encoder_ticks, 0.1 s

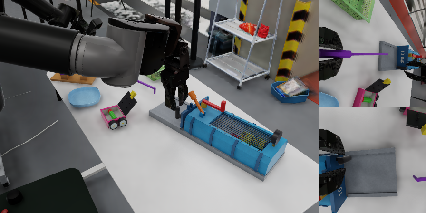R joints -82 -33 98 -88 -4 41 60, 547 -145 98, 15 4 -99, 96 24 15, 30. L joints -66 69 -102 -85 55 -12 -34, 466 233 81, 32 -75 -58, -92 -40 0, 17. Camera 63 -853 722, 40 70 -59, 87 -50 0
1112,1671,3158,1049,2007,2510,2734,30,1292,2833,886,1075,2675,1916,1665,17

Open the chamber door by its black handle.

1126,1685,3163,1076,2010,2499,2723,9,1292,2833,886,1075,2675,1916,1665,0
